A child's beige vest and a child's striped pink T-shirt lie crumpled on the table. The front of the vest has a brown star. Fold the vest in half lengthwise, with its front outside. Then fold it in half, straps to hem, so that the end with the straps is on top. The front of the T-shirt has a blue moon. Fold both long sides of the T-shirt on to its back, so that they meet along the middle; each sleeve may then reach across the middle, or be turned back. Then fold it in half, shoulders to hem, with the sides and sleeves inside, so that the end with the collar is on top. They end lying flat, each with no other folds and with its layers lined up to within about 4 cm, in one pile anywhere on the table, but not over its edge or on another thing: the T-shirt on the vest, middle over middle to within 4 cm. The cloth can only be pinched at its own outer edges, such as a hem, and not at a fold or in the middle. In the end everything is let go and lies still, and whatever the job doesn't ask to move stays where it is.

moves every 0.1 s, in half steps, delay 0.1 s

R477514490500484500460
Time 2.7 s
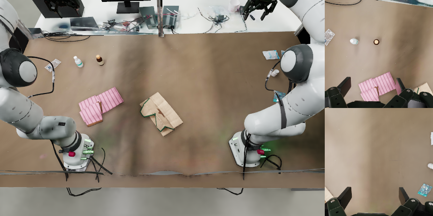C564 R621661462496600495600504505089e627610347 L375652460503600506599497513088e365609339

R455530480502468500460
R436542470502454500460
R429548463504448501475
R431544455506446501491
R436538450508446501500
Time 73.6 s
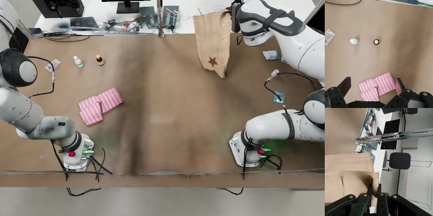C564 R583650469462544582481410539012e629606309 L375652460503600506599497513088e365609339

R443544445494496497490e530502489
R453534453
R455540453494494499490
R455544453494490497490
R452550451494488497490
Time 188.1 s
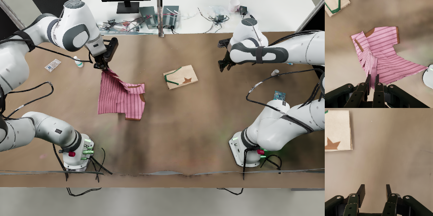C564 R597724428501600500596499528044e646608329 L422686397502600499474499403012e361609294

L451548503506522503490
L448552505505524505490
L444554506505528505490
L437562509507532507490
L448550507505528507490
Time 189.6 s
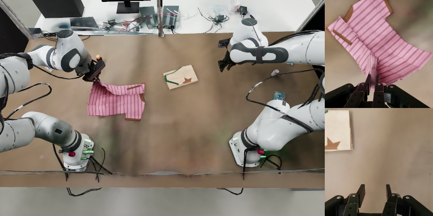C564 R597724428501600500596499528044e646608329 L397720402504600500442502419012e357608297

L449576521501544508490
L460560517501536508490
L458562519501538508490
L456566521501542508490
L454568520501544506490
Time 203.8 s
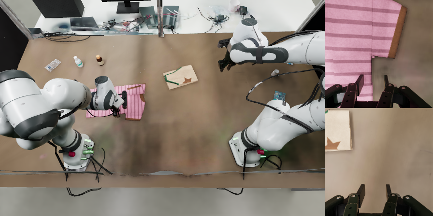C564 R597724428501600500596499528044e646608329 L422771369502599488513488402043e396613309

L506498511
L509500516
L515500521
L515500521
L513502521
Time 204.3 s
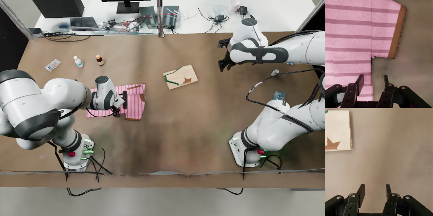C564 R597724428501600500596499528044e646608329 L422771369502599488513488402043e396613309

L509506518
L505508515e527512497
L505508515e527514495
L507506518
L507504518
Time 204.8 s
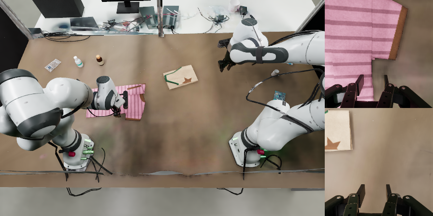C564 R597724428501600500596499528044e646608329 L423772369501599487513487402043e397613310

L507502518504498501460
L507502518504498501460
L507502518504498501460
L504502513504500501474
L503502509502502500488
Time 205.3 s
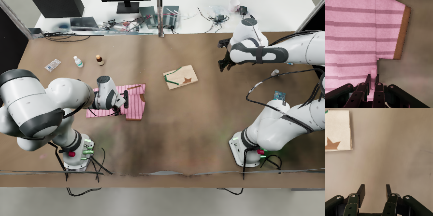C564 R597724428501600500596499528044e646608329 L423772371502599489514489402012e399614310

L501500506502502500489
L499500504500500500489
hold
hold
hold
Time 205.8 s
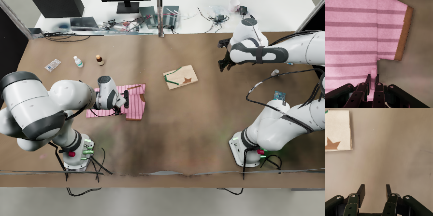C564 R597724428501600500596499528044e646608329 L424772371501599489513489402012e400615308

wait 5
L499470508
L498440514
L498440512
L496432511494500501490
L491430515489500504490
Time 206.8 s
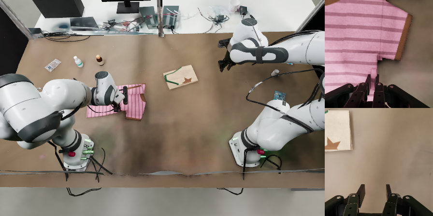C564 R597724428501600500596499528044e646608329 L424764375504599489512489401012e397614305

L488444512491500506490
L487442528485498505490
L484440534479500504490
L483456525481498505490
L482458542475496502490
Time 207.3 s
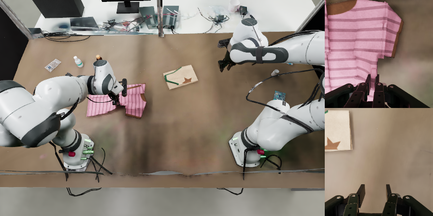C564 R597724428501600500596499528044e646608329 L424753382504598482511481402012e396614304

L481462549469496501490
L487474536472496499490
L496490532468494496490
L507492530473494493490
L512486533475494490490
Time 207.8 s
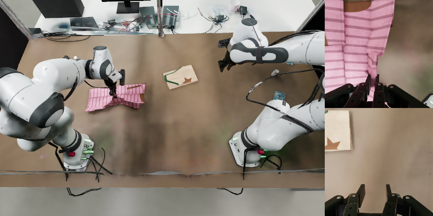C564 R597724428501600500596499528044e646608329 L418749391499596472512472405012e395612316

L518484536474494485490e480504592
L513482529480496488490e504510556
L502500543475500493490
L498520559470502497490
L493526554477502502490
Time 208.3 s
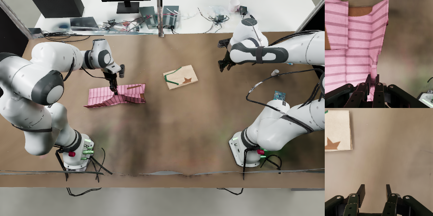C564 R597724428501600500596499528044e646608329 L421747396509589456512455411012e392614333

L486550556481504507490
L491560551484504507490
L498554544487504504490
L499544540491504503490
L500524536
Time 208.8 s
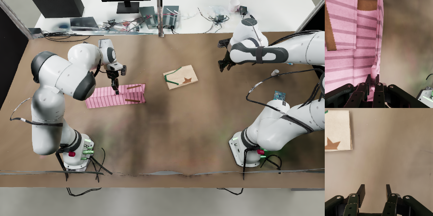C564 R597724428501600500596499528044e646608329 L418761403508582443512443419012e411628346

L503508531
L503492527
L501490527
L500490522506500499520
L500490522506500501520
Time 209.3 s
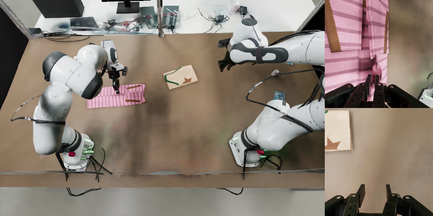C564 R597724428501600500596499528044e646608329 L419763404507580441511440421012e414633350

L500490522506500501520
L502488523506500499509
L502484521506500499500
L501484514
L499486508
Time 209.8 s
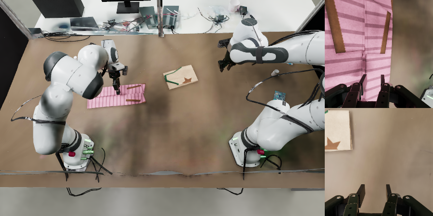C564 R597724428501600500596499528044e646608329 L419763406507581442511442419031e414634350

L498490502
L499492496
L501494492
L503494492
L498466500500498500512
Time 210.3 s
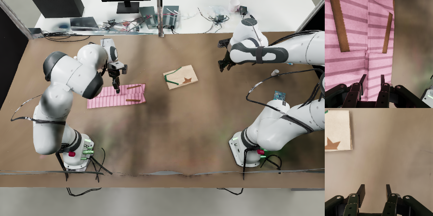C564 R597724428501600500596499528044e646608329 L419762407507582443511443419031e414633350

L494438509502496502512
L489414516501494504511
L488426512501494504500
L474448508506484511500
L457474501513474521500e483466460
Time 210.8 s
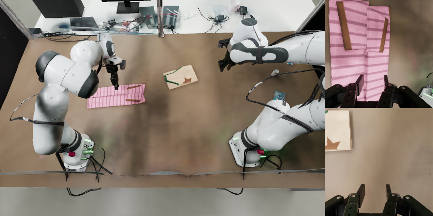C564 R597724428501600500596499528044e646608329 L418753411510583446513445418043e411629347

R470508495 L450492493514470525500e488470455
R443514488 L450502485514470523500
R418522483 L456506482515472521500
R424522484 L466506484509480516500
R419526486 L466504486509478516500
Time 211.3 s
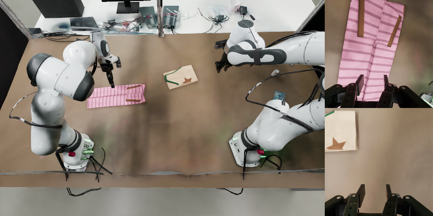C564 R589725425499600502596500529044e645608330 L410750412509589456533456417043e409625341

R418532492497504495500 L463502489511476516500
R410538492497504495500 L457502492513474519500
R429536500497504493500 L466500488510480514500
R427538501497504491500 L468502488510480514500
R422536504497504491500 L465502490512476514500
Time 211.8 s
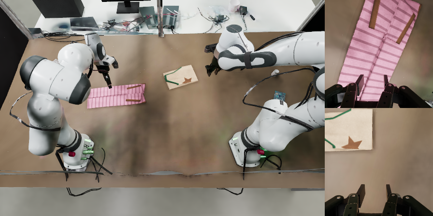C564 R576727421498600501595502530044e640607332 L405750412508593463546464419043e408622336

R410536502497504493500 L459502491513474517500
R426532507497504493500 L467502490510478512500
R424534507499504492500 L468502488510478512500
R418536506499504492500 L467504492512476512500
R406538502499504494500 L465504494514472513500
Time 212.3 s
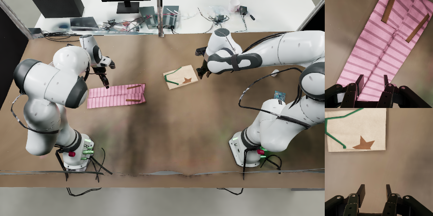C564 R563731418498600500595502530044e629607334 L399750412506596471559473424043e407620331

R422536504499504494500 L473504493510478510500
R420538506499504492500 L473506493511476508500
R416540505499504492500 L472506497513472508500
R404540501499504494500 L468506498517468509500
R418538504499504494500 L472506497515474509500
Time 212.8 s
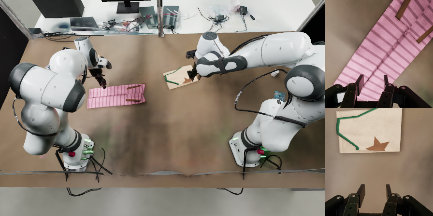C564 R549733415498600500595502530044e618608336 L394750412505598479570482431043e406619326

R414542503499504494500 L470506497515474509500
R410544502499504494500 L465506500514472511500
R400544501499504494500 L459504501516470513500
R416542501499504494500 L461504501514476513500
R415544499499504494500 L457504501514474515500
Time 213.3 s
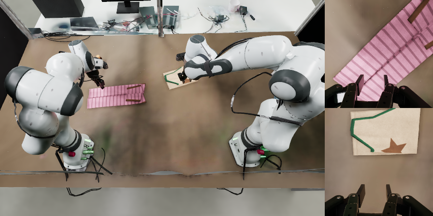C564 R533736413498600500595501531044e606610336 L389751412507599488581487442043e406618322

R411548496499504494500 L455504502513470517500
R401548495499504494500 L449504503515466519500
R418546495497504493500 L455502502513474517500
R414548495497504491500 L453504500511474518500
R410552492497504491500 L451504499511470518500
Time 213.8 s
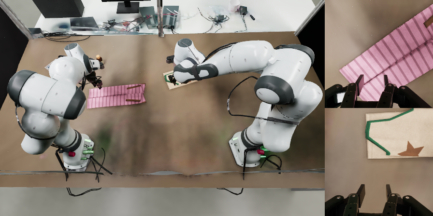C564 R520739411499600502595501530044e595614336 L383752412504600494589494454043e409619319

R401554486495504491500 L447506501511466518500
R419550488495502491500 L455504500509472516500
R417554487496502489500 L453506500507472516500
R413556487496502489500 L451508499507470516500
R402560482496504489500 L445512500507466518500
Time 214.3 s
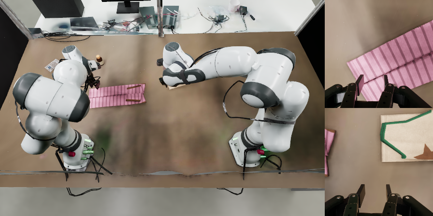C564 R507741409500600503595499530044e586619336 L378753412501600498595498468043e411621318

R416556483495504491500 L449512501505470515500
R414562483496502489500 L447514501503470517500e535528510
R412564482496502487500 L445516502503468517500
R402566481496502487500 L443520502503466517500
R418562483496504489500 L449516499501472514500
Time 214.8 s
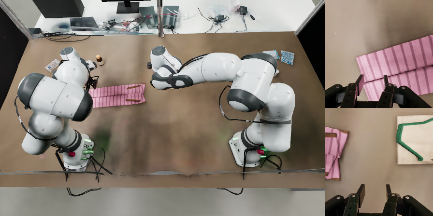C564 R492745406504600504595495530044e575627336 L371754412497600500599503487043e413623320

R414566481496502489500 L449518499501470514500
R412570478494502487500 L447518501501468516500
R407570477494502487500 L443520500501466516500
R418568479494502489500 L449516501501472516500
R426570481496502489500 L461512501501480514500
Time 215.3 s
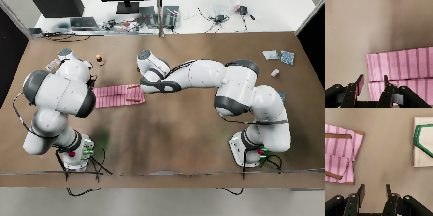C564 R479748404507600505595491530044e567635337 L365757412494600499600506502043e415624324

R436568483496502489500 L473506503502488513500
R442564482494502491500 L481504505502492511500
R449562481494502491500 L483504505502494511500
R456560482493502493500 L485504503502494511500
R465558482491502492500 L485504503502494511500
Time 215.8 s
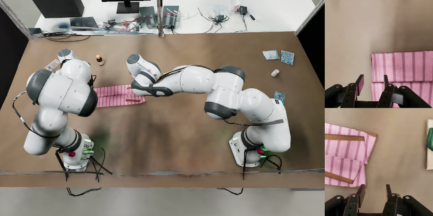C564 R469751403511599507595488530044e560645338 L363757412493600499600507507043e417626325

R469558482491502492500 L485504503500496510500
R471558481491502494500 L487502502501498508500
R473558481491502494500 L491500503
R473558479491502494500 L497500504
R480558478491502494500
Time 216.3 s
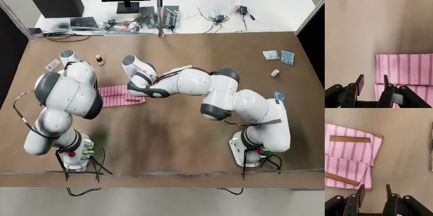C564 R465752403512599507595487530044e557650339 L360758412487599500599513508043e420629324

R483556479491502494500 L506500501
R489554480491502494500 L506500501
R493554481491502494500 L508500501
R495552481491502494500 L508500501
R495552481491502496500 L506500499
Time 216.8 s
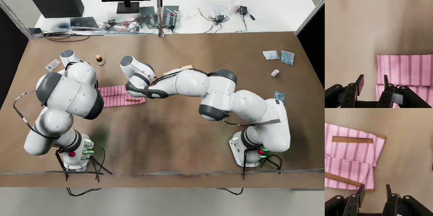C564 R463753402513599507595486529044e556653339 L360758412487599500599513508043e420629324

R495548485492502497500 L506500499
R494538491 L507500497
R495524495 L507500497
R496510497 L504500499
L504500499
